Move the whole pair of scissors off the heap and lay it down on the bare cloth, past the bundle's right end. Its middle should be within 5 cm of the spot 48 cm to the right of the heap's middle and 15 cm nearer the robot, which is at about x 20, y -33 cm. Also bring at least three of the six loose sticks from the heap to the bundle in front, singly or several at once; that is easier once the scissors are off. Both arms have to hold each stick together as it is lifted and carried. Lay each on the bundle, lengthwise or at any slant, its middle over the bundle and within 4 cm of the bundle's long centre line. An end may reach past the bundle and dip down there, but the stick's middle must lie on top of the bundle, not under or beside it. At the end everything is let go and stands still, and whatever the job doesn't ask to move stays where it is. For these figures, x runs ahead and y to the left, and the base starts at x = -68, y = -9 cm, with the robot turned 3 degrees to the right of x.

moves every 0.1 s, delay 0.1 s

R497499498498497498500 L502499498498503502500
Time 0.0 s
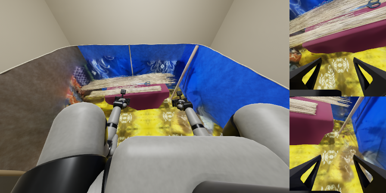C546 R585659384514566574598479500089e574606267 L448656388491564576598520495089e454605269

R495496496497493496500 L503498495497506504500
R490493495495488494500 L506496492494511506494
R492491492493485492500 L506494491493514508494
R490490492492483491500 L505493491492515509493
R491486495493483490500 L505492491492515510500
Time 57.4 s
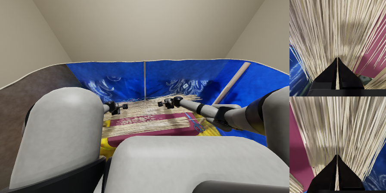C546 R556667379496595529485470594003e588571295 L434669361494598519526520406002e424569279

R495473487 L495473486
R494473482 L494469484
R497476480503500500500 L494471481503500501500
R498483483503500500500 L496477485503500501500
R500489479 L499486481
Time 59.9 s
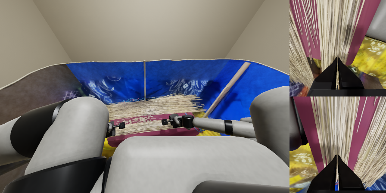C546 R558666335496596527485473595003e609563276 L437666315495599514528515405002e410552260

R499492512504500500500 L498493513504500501500
R499493511503500500500 L498493513504500501500
R499494508 L498494512503500501500
R499496505 L499495509
R500498503 L500496506
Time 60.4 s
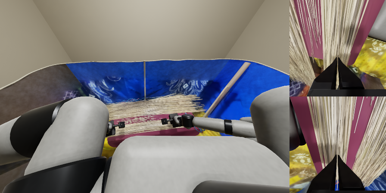C546 R557665336495596528485471595003e608563276 L436665317495599516528517405002e410552260

L499498503
L499499502
hold
hold
hold
R500499500500500500514 L499499500500500500514
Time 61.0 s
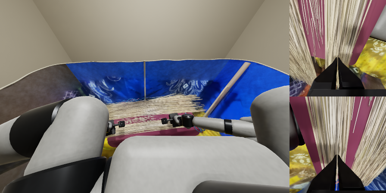C546 R557665337495596529485471594003e608563277 L436665318495598517528518406002e410552261

R500498500500500500510 L499498500500500500510
R500491505500500500508 L500493502499500500509
R499484510 L501488504
R499485522501500500516 L500489517499501499519
R501490532500501500516 L499494527499500499517
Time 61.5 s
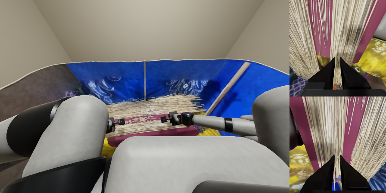C546 R556661340495595530484470594017e608562278 L435661322494598519527520406018e410551261

R501494535500501500509 L500497530499500499509
R492494535500499501506 L504500530499501499507
R493497535499499501505 L503501531499502499507
R496497537 L503501533
R495497539 L504501534
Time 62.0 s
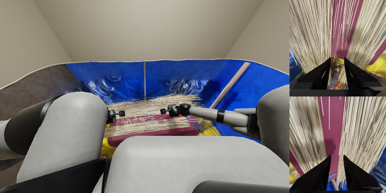C546 R557659357496596529485471594034e604563284 L433658338493598519527520406037e413555267

R493498537 L504503533499502498500
R493499536500500501500 L505503533499503498500
R493499537 L505503533499503499500
R493498538500501500500 L505502534499503499500
R492498537 L506502534499503498500
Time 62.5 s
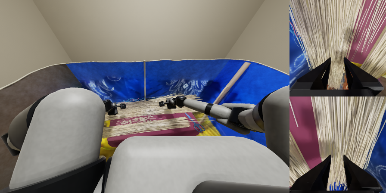C546 R557659376496595529486470594034e594567292 L432658356493598519526520405037e418562275

R490499534 L505506531499502498500
R492501528 L505510525499502498500
R493503522 L507512518498503498500
R494502512 L507509508498502499500
R494503504 L507510501
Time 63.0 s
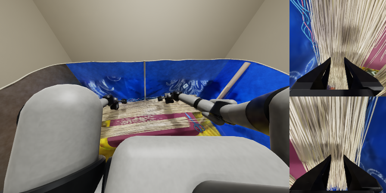C546 R556660390497595530487470594034e582569300 L431660370494598519524520405037e426568283

R496505501 L504514497
R499506501 L502517496
R499505500 L503514496
R497505498 L505512494
R497507496 L505511493
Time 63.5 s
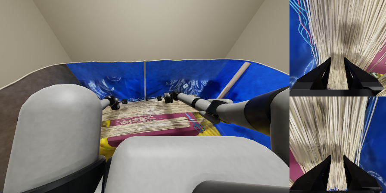C546 R555661391497595530486470594034e579570301 L432664372494598519525520405037e429570285

R498509495 L503512492
R498509495 L503513491
R498508495 L503512491
R498505497 L503508493
R498504497 L503506494
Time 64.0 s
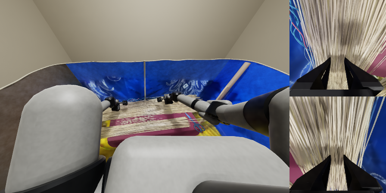C546 R555663390497595530486470594034e579571301 L432666371494598519525520405037e430571285

R498504497 L503506494
R498504497 L503506494
R498504497 L503506494
R498504497 L503506494
R498504497 L503506494
R498503498 L503505495
R499503498 L502505495
R499502498 L502505495
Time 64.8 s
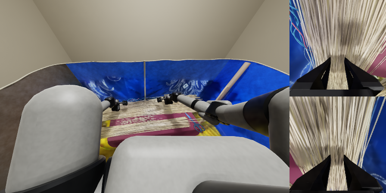C546 R555664390497595530486470594034e579571301 L432666371495598519524520405037e430571285

R499501498 L503505496
R499497500 L502505495499502499500
R500493501 L502505494
R501491501 L502506494
R502489503 L502506494498502500500
R504489504 L503506494
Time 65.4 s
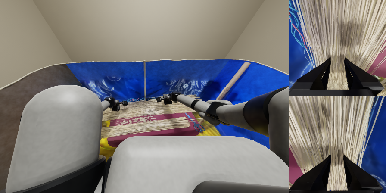C546 R552663389495595529486470594034e580571300 L432666371495598520522521405037e429571284

R508491501501502499500 L502506494
R507491499 L501506494
R507492499501503499500 L501506494
R507494501 L501506494499500500495
R505494503 L501506494499500500495
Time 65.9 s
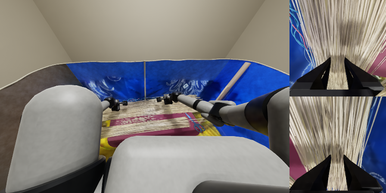C546 R553661388495595530488470595034e582570299 L433666371496598520521521405037e429571284

R504494503 L501506493498500500492
R504494503 L501506493498500500492
R505495504 L501506493498500500492
R505495504 L501506494498500500492
R504496503 L501506494498500500492
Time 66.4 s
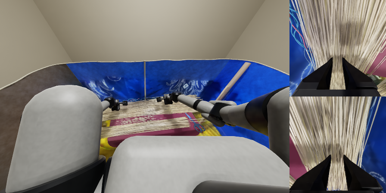C546 R553661388496595530488470595034e583570299 L433666371496598520521521404026e429571284

R503497502 L501506494498500500492
R502498502 L501506494499500500492
R500498501 L501506494499500500492
L501506494498500500494
L501506493498500500495
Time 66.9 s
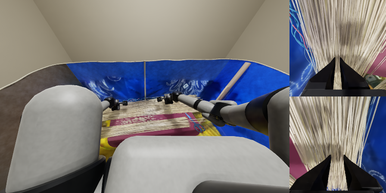C546 R554660388496595530488470595034e583570299 L433666371496598521521521405011e429571284

L501506494498500500495
L501506494498500500495
L501506493
L501506493
L501506493
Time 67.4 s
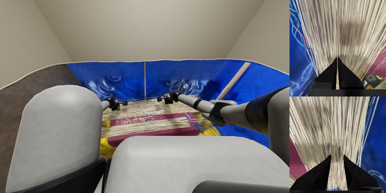C546 R554660388496595530488470595034e583570299 L433666371495598521521521405002e429571284

L501506493498500499506
L501506493
L500506494
L501506494
L500505493
L500505493
L501506494
L502506494
L500506493
R500505499 L500505493
R500509497 L501506494
R499511497 L501506494
R499511497 L500506493
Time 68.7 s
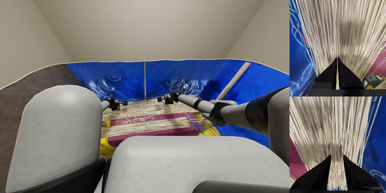C546 R555661388497595530489470595034e583570299 L433666371495598521521521405002e429571284

R496510497 L500505494
R496506499 L500505494
R497505500 L500506493
R497506499 L500505494
R496507498 L501506494
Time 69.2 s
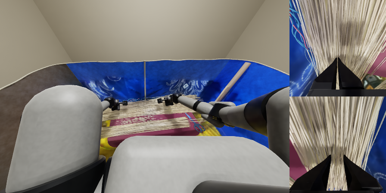C546 R556664386498596529489471595034e582571299 L433666371495598521521521405002e429571284

R496505498501499501495 L501506493
R496504499500499501495 L500505494
R497504498500499501492 L500505494
R497504498500499501492 L500506493
R497504498500500501492 L500505494
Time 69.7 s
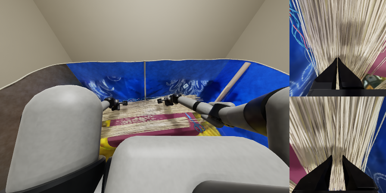C546 R555665387497595531488469594024e582572299 L433666371495598521521521405002e429571284

R497504497500500501492 L500505494
R498504497499500500492 L500506493
R499504497499500500493 L501505494
R498504498500500500495 L501505494
R498503498500500500495 L500505494
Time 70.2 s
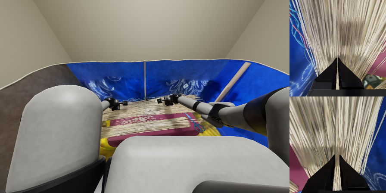C546 R555665387497595531489469594010e582572299 L433666371495598521521521405002e429571284

R499503498499500500495 L500505494
R498503498500499500495 L501505494
R499503499 L501505494
R499503499 L501505494
R499503499 L501505494
R499503499500500500506 L501505494
R499503498 L501505494
R499503498 L501505494
R499503498 L501505494
R499503499 L501505494
R499503499 L501505494
R499503499 L501505494
R499503499 L501505494
R499498499 L501500495
R499493499 L501495497
R497487490 L498488488
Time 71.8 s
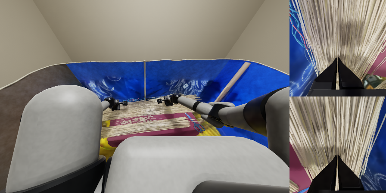C546 R555665386497595530488470595002e583572298 L432666370495598520520521404002e428571283

R493482483 L496479483
R493484476 L494477477
R495487473 L492478474
R497492477 L494485478
R500495476 L498489476
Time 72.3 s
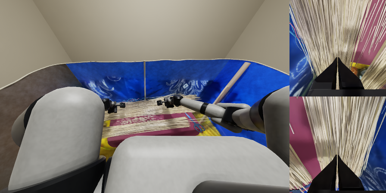C546 R552659375497596529488470595002e593568293 L430660358496598518520518404002e419563276

R502497471 L500491471
R501500468 L503494468500499500500
R503501468500499500500 L504497468
R505500468 L504496469
R503500467 L504496468
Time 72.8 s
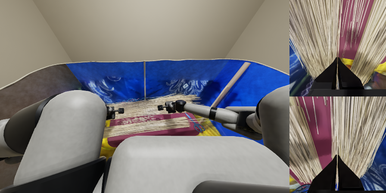C546 R553658361497595530487470594002e600566286 L431658342495598518521519404002e413556268

R502501465 L503497466500499500500
R503500467500499501500 L503496468
R502500470 L503496471
R502500481 L502496482
R501503485 L501499487501499500500
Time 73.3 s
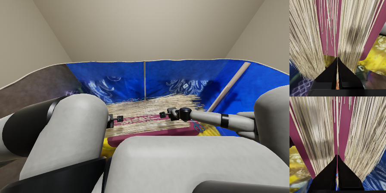C546 R555658345496595530486470594002e607562280 L433659326495598518522518404002e410549262

R502504487 L501501490
R500505485 L502502488
R500504487 L502501490
R499502492 L501499494
R500501495 L501498498
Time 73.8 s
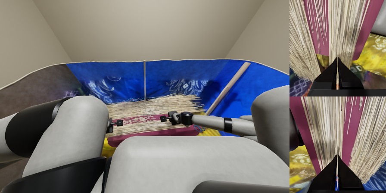C546 R555660339495596529486470595002e608563277 L433661319495598518522519404002e409548260

R499503497 L502501500
R500505499 L502503502
R500507500 L501504503
R501507501 L502505504
R499504502 L500501505
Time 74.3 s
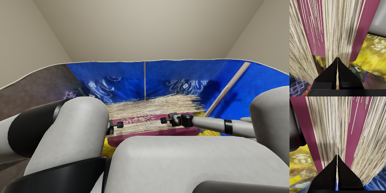C546 R556663336496596529487471595002e609563276 L434663317496598517523518404002e409549260

R498500503 L499498506
R499498504 L499496507
R498498505 L499496507
R499498505 L499496507
R499498504 L499496507
R498498504 L499497506
R499498503 L500498504
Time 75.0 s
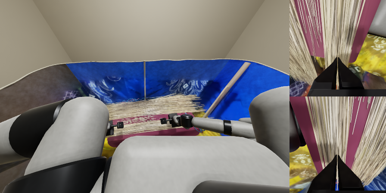C546 R556664336496596529487471595002e608564276 L434664316496598517523518404002e410550260

R499499502 L500499503
L500499502
hold
hold
hold
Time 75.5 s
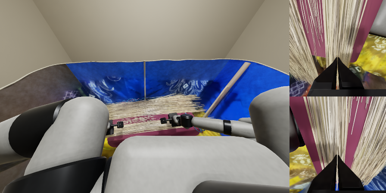C546 R556664337496595530487470594002e608564276 L434664317495598518523518404002e409550260

hold
R500499499500499500514 L501499500500499500514
R500498499500499500511 L501498500500499500511
R502491499499500500507 L500490500500500500506
R503482499499501500500 L499482499
R517478497498508500505 L497477497
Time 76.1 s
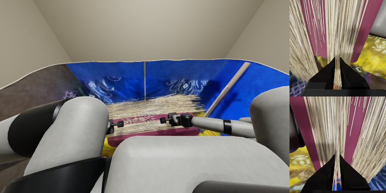C546 R554663337494595530486469594013e608564276 L435663318496598519523519404012e409549260

R533481493496515500505 L495477493
R541488492495519500506 L495482491
R541493491495519500500 L495484492
R538501486494519501500 L496488491499499501506
R539503487494519501500 L497489490499499501506
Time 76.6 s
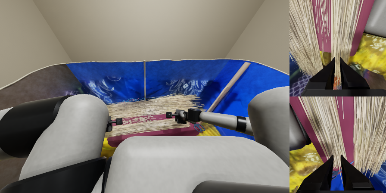C546 R567653336498597525512475596020e614556272 L435651318496598519522520405013e408539259

R539504487494519501500 L496490491499499501507
R538504487494519501500 L497490491
R538504487495519501505 L497490492498499501506
R539504487495519501505 L498490491
R542505486494520500500 L497490492499499501506
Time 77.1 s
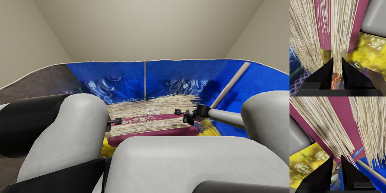C546 R583654333500598518544484588023e617554268 L435646316496598520522520405023e408533258

R541504487493520500500 L496491490499499501505
R539503488494519501500 L497491491499499501506
R539503488494519501500 L498490492
R540504487494519501500 L499490492499499500506
R538503488494519501500 L498490491499499500505
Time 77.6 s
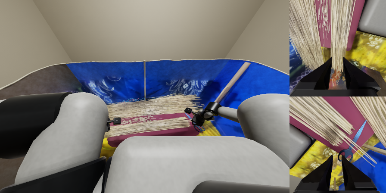C546 R601655329501600508572494569024e619551266 L434641314495598519522520405032e409527257

R538502488495519501505 L498490492499499500506
R534502490495517501505 L499491492
R525502491496511500500 L499494494
R515508492497507500500 L500496494
R508513493497505501500 L501497495
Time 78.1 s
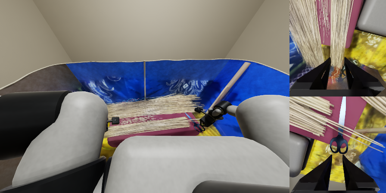C546 R616656327501600502587498549028e620550265 L433637312495598519523520405038e409522255

R509514493497505501500 L501498495
R502510495498503502500 L500499495
R502508496 L501500495
R501508497 L501500496
R500509497 L501500496
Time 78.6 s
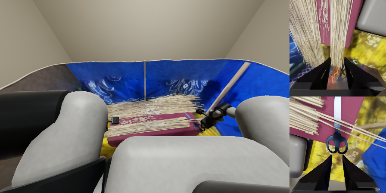C546 R619660325500600500590500543028e619553266 L433636311495598519523520405038e410521255

R499509498 L501500496e505498497
R500509498 L501500497e505498497
R500507498 L499498506
R499504498 L500496509
R500502499
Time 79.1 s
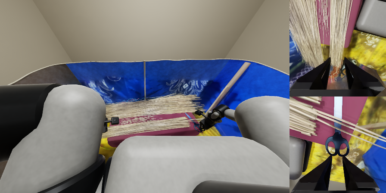C546 R619664325500600500590500543028e618556266 L433636311495598519524520405038e410521254

L500503495
L500501498
R501500498 L499500502
R501500498
R501500498
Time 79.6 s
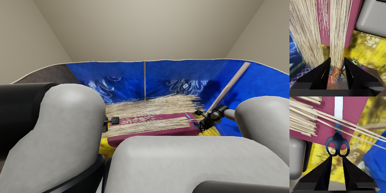C546 R619665325499600500590501543028e618557266 L434636311495598519523519405038e410521254

hold
hold
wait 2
R500505502
R500510503
R500511503500499500500
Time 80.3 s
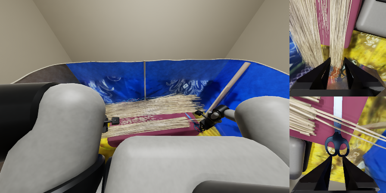C546 R620666325500600499590500543028e618557266 L434636311495598519523519405038e410521254

R496508502
R498507501
R499508500
R498509500
R498509500
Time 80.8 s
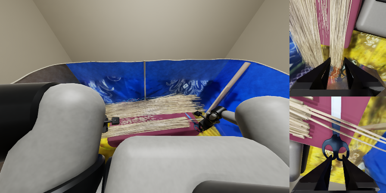C546 R620669326500600499590500544028e617561267 L434636311495598519523519405038e410521254

R498506500
R499503500
hold
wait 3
R499500501500500500495
R499500500500500500495
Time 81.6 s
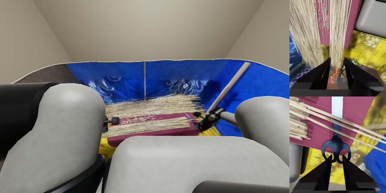C546 R619671325500600499590501544027e616562267 L434636310495598519523519405038e410521254

R500500500500500500492
R500500500500500500492
R500500500500500500492
R500500500500500500493
R500500500500500500495
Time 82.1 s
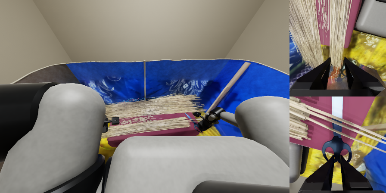C546 R619672325499600499590501544016e616563267 L434636310495598519523519405038e410521254

R500500500500500500495
R500500500500500500506
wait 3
R501500497
R501500494
R501501493
R500501494
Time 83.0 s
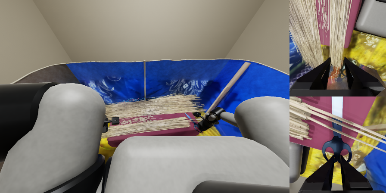C546 R619672325499600500590501544016e616562267 L434636310495598519523519405038e410521254

R501501496
R501501496
R501501497
R500501497
R501501497
R501501497
R500501498
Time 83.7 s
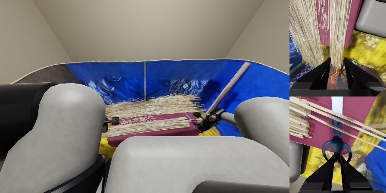C546 R619672324499600500590501544016e617562266 L434636310495598519523519405038e410521254

hold
hold
R500500499500500500514
R500500499500500500511
R500500500500500500506
R500498503
